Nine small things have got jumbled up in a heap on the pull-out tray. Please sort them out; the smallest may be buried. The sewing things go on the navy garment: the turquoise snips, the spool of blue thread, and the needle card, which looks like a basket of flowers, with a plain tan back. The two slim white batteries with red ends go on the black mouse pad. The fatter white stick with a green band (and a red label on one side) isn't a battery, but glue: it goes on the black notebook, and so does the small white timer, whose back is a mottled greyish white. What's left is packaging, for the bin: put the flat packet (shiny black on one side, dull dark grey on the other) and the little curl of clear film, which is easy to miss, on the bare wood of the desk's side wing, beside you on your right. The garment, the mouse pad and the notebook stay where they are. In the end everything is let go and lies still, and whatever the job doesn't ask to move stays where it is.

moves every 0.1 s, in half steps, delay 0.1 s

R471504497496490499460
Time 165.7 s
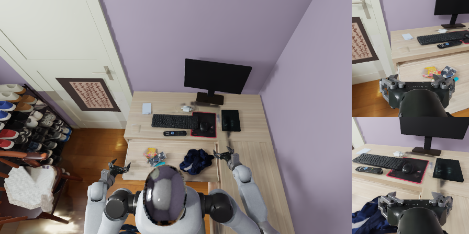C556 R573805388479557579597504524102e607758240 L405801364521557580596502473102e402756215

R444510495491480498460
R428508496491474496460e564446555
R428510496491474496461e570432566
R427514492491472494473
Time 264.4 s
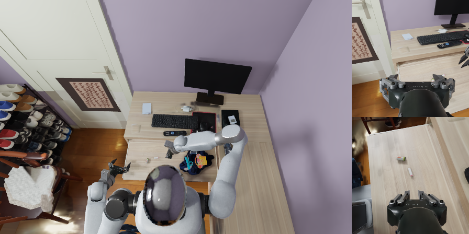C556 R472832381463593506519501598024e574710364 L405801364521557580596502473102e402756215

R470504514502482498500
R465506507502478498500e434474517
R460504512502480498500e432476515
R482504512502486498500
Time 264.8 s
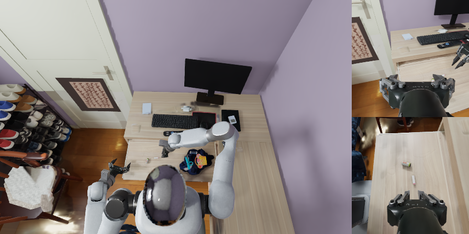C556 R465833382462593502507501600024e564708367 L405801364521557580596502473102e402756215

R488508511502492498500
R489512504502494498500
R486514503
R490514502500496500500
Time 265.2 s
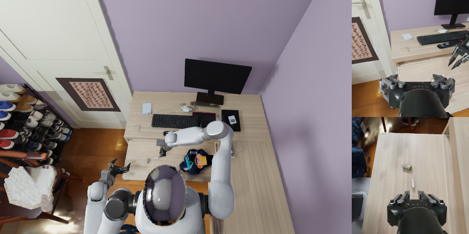C556 R461835384463593501500499600024e557707368 L405801364521557580596502473102e402756215

R490512502
R490510502500496498500
R490510500500494498500
R493508503
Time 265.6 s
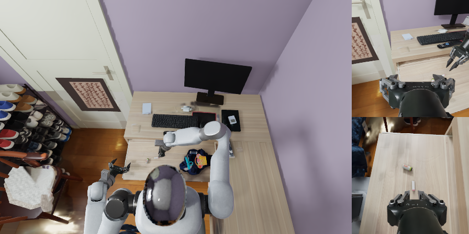C556 R459836384464593499497500600024e554709368 L405801364521557580596502473102e402756215

R498506502e504514501
R502504500e508512500
hold
hold
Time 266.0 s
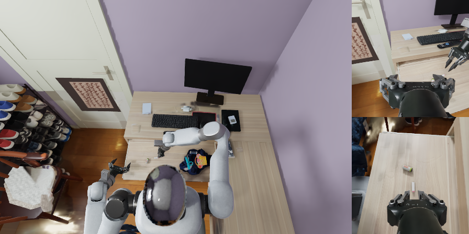C556 R458837384464593499496500600024e553711369 L405801364521557580596502473102e402756215

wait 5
R494520499500498500500
R485538499
R483546495498498500500
R484542499e488548500
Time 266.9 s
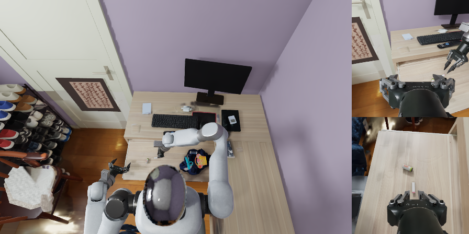C556 R457842384464593498495500600024e552714369 L405801364521557580596502473102e402756215

R488532502e496544499
R487524498
R492514502
R494510501
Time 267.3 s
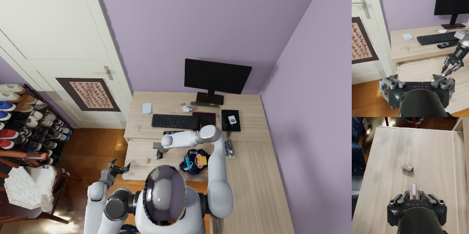C556 R455848383464593498495500600024e550721369 L405801364521557580596502473102e402756215

R496506501502498500475
R498504500502498500476e504510499
R498500500500500500486e506510499
R500500498498500500491
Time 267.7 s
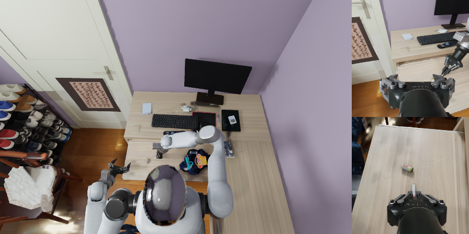C556 R454849384464593499494499600009e550723369 L405801364521557580596502473102e402756215

R500500500500500500491
R498500502500500500491
R500482500
R500466500
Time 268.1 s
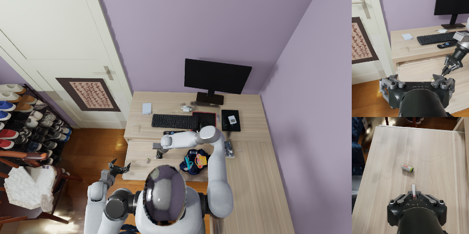C556 R454849384464593498494500600009e550722369 L405801364521557580596502473102e402756215

R498438500
R498424500
R496448501
R498482500
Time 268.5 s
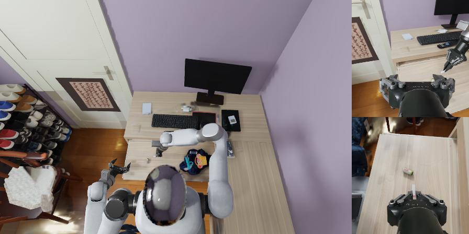C556 R454838384464593498494500600009e552716369 L405801364521557580596502473102e402756215

R501500496
hold
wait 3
R520480510500512500491
R539462523500522500491
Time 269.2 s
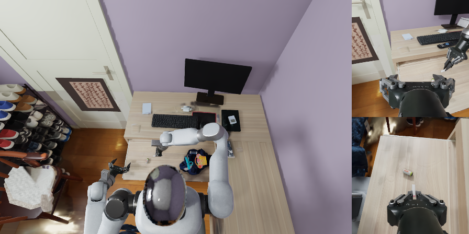C556 R455836384464593499498500600009e556714368 L405801364521557580596502473102e402756215

R550450535500528502491
R549450533500532502491
R551454531502532500491e542452486
R548458529502530500491e530442488
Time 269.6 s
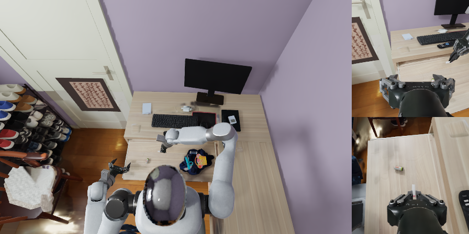C556 R464828390464593506518501598009e566711366 L405801364521557580596502473102e402756215

R556464536502528500491
R558472536500530500491
R558476536502530500491e533466483
R556476536502530500491e525458483
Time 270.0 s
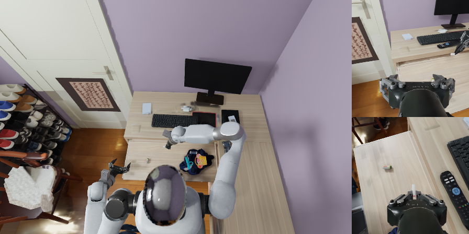C556 R476821396467593514539501592009e574704363 L405801364521557580596502473102e402756215

R563482539502530500491
R563488539502530500491
R562492537500530500491e519470484
R560492537500530500491e510462488
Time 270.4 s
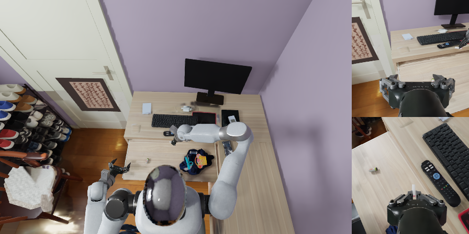C556 R489818404470593521561501579009e581698359 L405801364521557580596502473102e402756215

R565492542504530497491
R563494541502530500491
R563496539500530500491
R563496543502532500491e506474489
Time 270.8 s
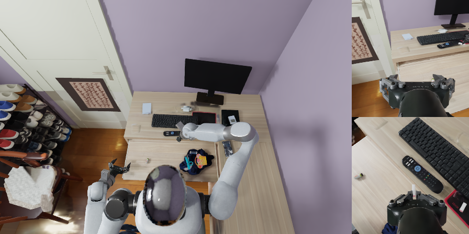C556 R502817412477593527577501564009e584694356 L405801364521557580596502473102e402756215

R563494543502532500491e500470492
R567494542502530498491
R565496542502530498491
R563498543502530500491
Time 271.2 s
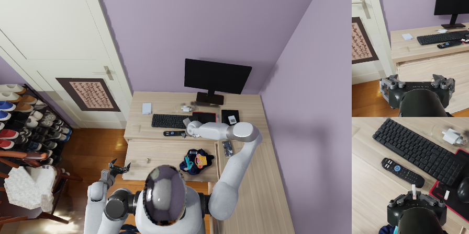C556 R514817419484593532589500545009e586692354 L405801364521557580596502473102e402756215

R561500543502532500491
R565506542502532500491
R539504525502518500491
R534514520500516500491e494500503
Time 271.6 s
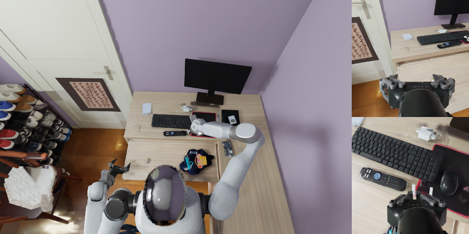C556 R524817425490593535596500528009e589693353 L405801364521557580596502473102e402756215

R533520522500520500491e489504508
R538520525502520498491
R519512515502510498491
R507516507
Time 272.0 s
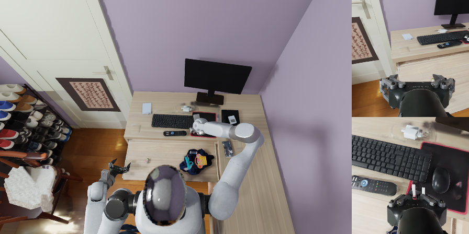C556 R531821429494593536599500516009e588694354 L405801364521557580596502473102e402756215

R503520506
R505522503500502500491
R505518505
R503516506
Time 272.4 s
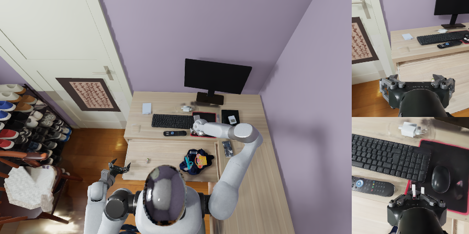C556 R531824429495593536599500515009e588696355 L405801364521557580596502473102e402756215

R503516506
R503514504
R503512504
R503506504500502500514
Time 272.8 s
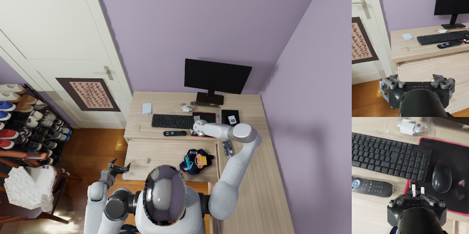C556 R532827430495593536599500515009e587698356 L405801364521557580596502473102e402756215

R501502504500502500512
R501498504502500500510
hold
hold
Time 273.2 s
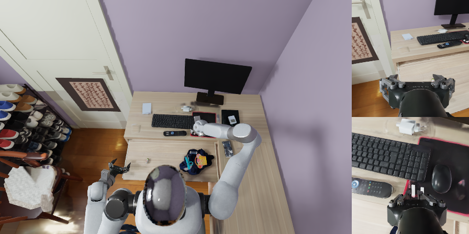C556 R532827430495593536599500514020e587698356 L405801364521557580596502473102e402756215

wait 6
R498472498
R495444497
R473438489500492500535
R455448476502484502535
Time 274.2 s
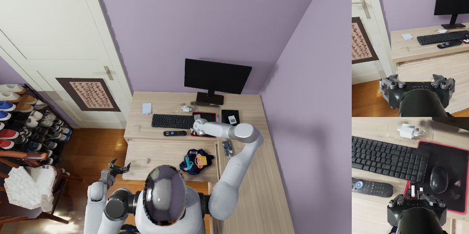C556 R531819429495593536599500516030e588694354 L405801364521557580596502473102e402756215

R442470464502478502525e503486493
R437484459502478502508
R434498456500478502500
R433500458502478502500
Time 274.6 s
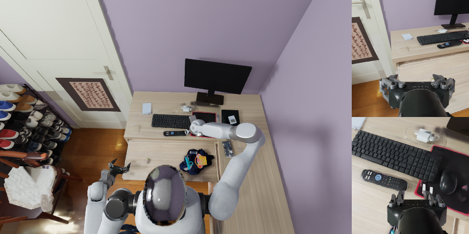C556 R521815424489592537596500528055e588691353 L405801364521557580596502473102e402756215

R433504458502478502500
R432508456500478502500
R432510456500478502500
R434512456502478502500
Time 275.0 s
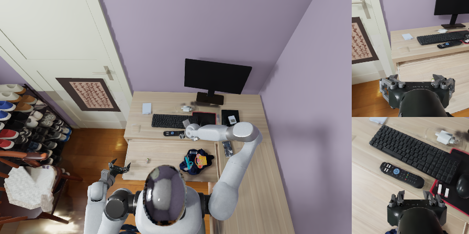C556 R507816415482591537590499544055e584691355 L405801364521557580596502473102e402756215

R434514456502478502500e485520515
R434518454500478502500e485526515
R434518454500478502500
R434518456500478502500
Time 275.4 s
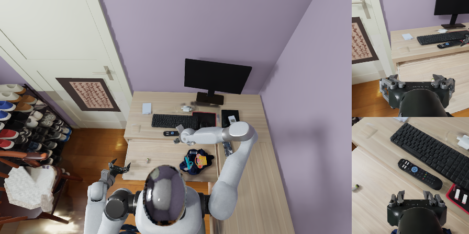C556 R496818409477590536583499556055e581694358 L405801364521557580596502473102e402756215

R434518456500478502500
R436520455500478502500
R436520455500478502500e483536516
R436520455500478502500e485542515
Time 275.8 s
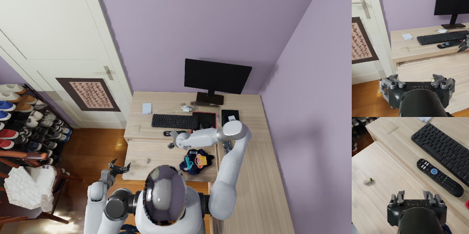C556 R484821401471589534573499568055e575697361 L405801364521557580596502473102e402756215

R436520455499480504500
R434518456499478504500
R437518459500478502500
R437518461500480502500e476542513
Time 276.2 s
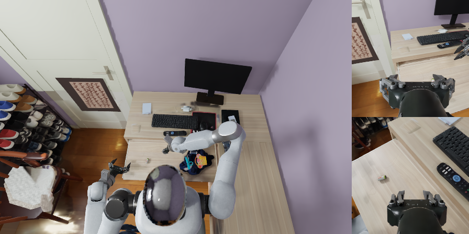C556 R471825393464589529562500579055e571703364 L405801364521557580596502473102e402756215

R437518459501480504500e480550510
R437520457501480504500
R437520457500478502500
R437518461500478502500
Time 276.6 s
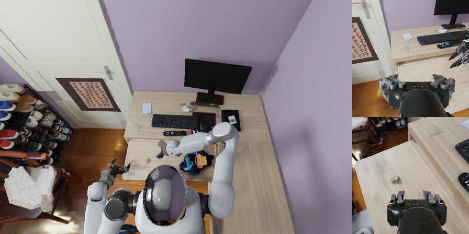C556 R459828385458588524549499587055e565710366 L405801364521557580596502473102e402756215

R465512478500488502500e491536504
R471514479498490502500e496542501
R465518478498490502500
R463516477500488502500
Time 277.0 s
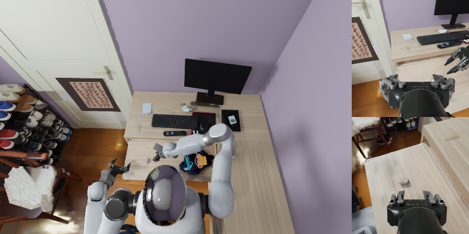C556 R451831380455587520540500592055e561716367 L405801364521557580596502473102e402756215

R477510484500492500500
R484514491e494526499
R484516493498496500500e496534499
R484516491
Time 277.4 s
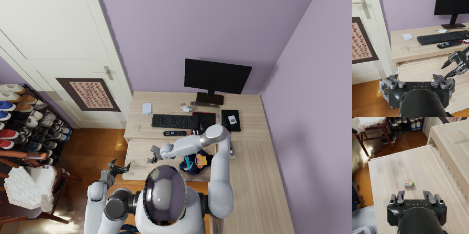C556 R445834377453587518535500594055e557720368 L405801364521557580596502473102e402756215

R487514496
R486512492500498500500
R486512492
R489512494500496500500
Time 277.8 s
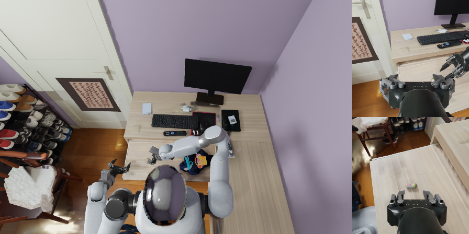C556 R444836377453586517534500594055e556723368 L405801364521557580596502473102e402756215

R489512496e500522498
R493506497e504520497
R497502496
hold
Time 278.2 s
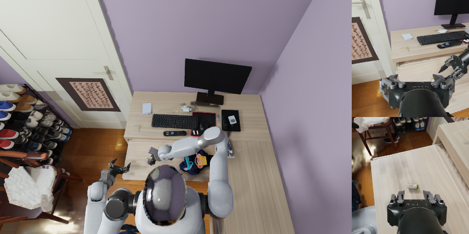C556 R442837376452586517532500595055e555726368 L405801364521557580596502473102e402756215

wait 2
R488520500
R476538505
R472546503
R477544507e480550492
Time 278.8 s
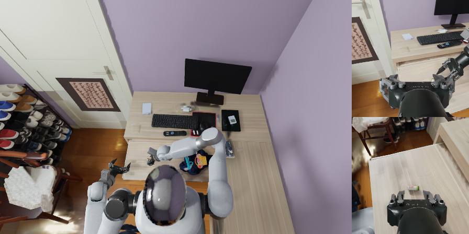C556 R438843377452586516532500595055e552730367 L405801364521557580596502473102e402756215

R483532505e490544492
R486524501
R488514502
R490512500
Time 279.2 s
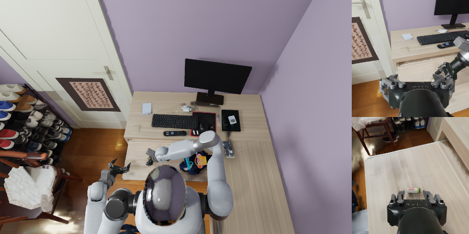C556 R436848378453587517533500595055e549736366 L405801364521557580596502473102e402756215

R494506499500500500460
R498502498500500500460e504510497
R500500498500500502460e506508497
R500502498498500502461
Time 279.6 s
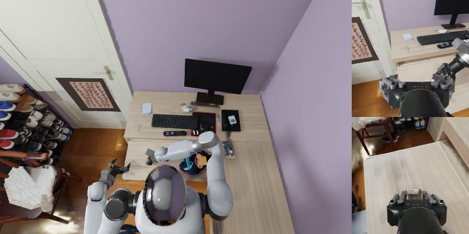C556 R435849378452586517533500595039e549737366 L405801364521557580596502473102e402756215

R500500498500500500461
R500500500500500498461
R500484498
R500466498
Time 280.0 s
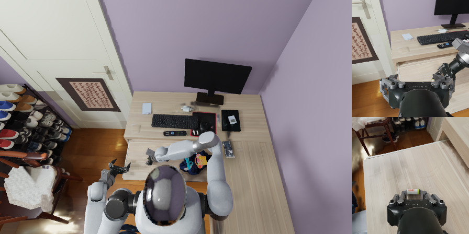C556 R435848377453587516533500595039e549736366 L405801364521557580596502473102e402756215

R498438502
R498422502
R496446503e517478503
R496480501
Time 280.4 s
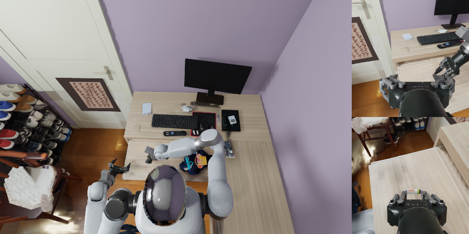C556 R435838378453587516533500595039e551732367 L405801364521557580596502473102e402756215

hold
hold
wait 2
R522480510500504502490
R544460518500508502490
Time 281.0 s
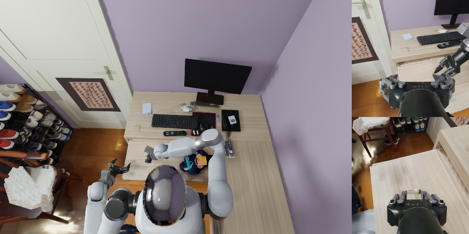C556 R437836378452586517533500594039e555730367 L405801364521557580596502473102e402756215

R560446527500514500490
R562440525500514500490e554442496
R559446523500512500490e548436495
R558454527502512500490
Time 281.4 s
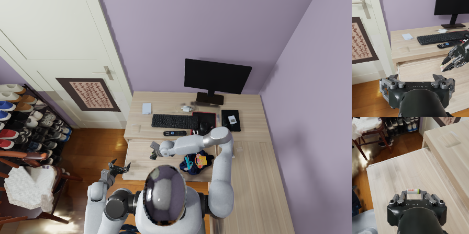C556 R447826382454586520542501591039e564723366 L405801364521557580596502473102e402756215

R560464525502512500490
R559468523500512500490
R562474525500512500490e540446486
R564478526500512500490e538442485
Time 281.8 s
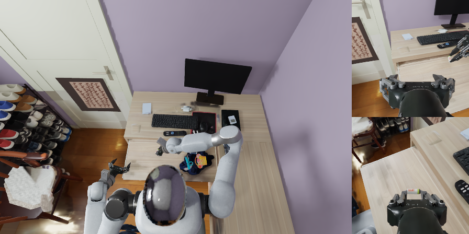C556 R461819388456586525551501586039e576715363 L405801364521557580596502473102e402756215

R571484529502510500490
R568490527500512500490
R568496527500512500490e541470478
R568496525500512500490e534468477
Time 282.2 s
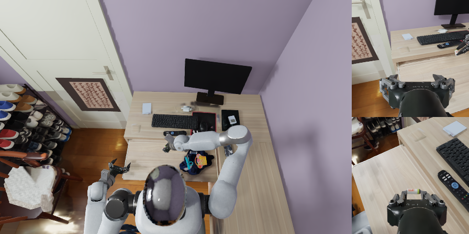C556 R473816393458586528556500583039e583708359 L405801364521557580596502473102e402756215

R570498527500512500490
R568498527500512500490
R568498527500514500490
R568496527500514500490
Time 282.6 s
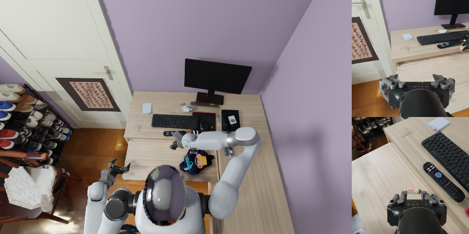C556 R489816399461586532564500577039e592704353 L405801364521557580596502473102e402756215

R568498527500512500490e532478474
R569498529500512500490e528476474
R571496531502512500490
R571496531502514500490
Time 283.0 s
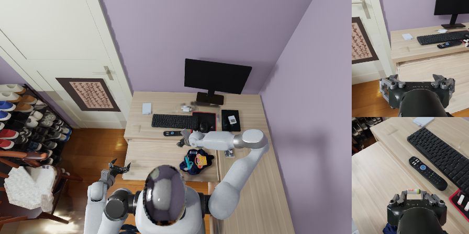C556 R501816404464586535570500572039e598701349 L405801364521557580596502473102e402756215

R571498531500514500490
R569498531500512500490
R572498533500512500490
R571498531500514500490
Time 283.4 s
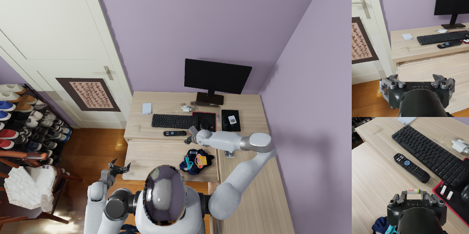C556 R516815410467586538576501565039e605700342 L405801364521557580596502473102e402756215

R574496533502514498490
R571496531500512498490e516486479
R571496531500512500490e514486479
R574496533502514500490
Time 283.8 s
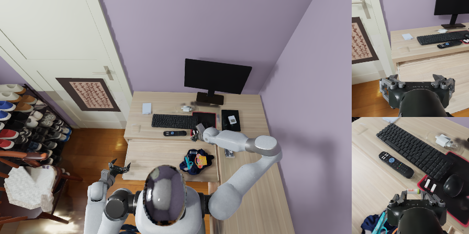C556 R528815415470587540581500559039e609699338 L405801364521557580596502473102e402756215

R573498531502514500490
R571498531500514500490
R574498533500514500490
R572496533500514500490
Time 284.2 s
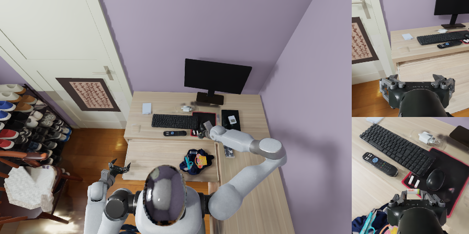C556 R544815421474586544587500550039e613699333 L405801364521557580596502473102e402756215

R573496531500512500490
R573496531502512500490
R576498532502514498490
R571498531500514500490e501490494
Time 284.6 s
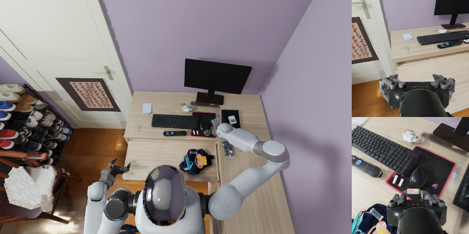C556 R558815427479586546591500542039e615699330 L405801364521557580596502473102e402756215

R571496531500514500490e501490496
R576494532502512498490
R571496531500512500490
R575496530500514500490
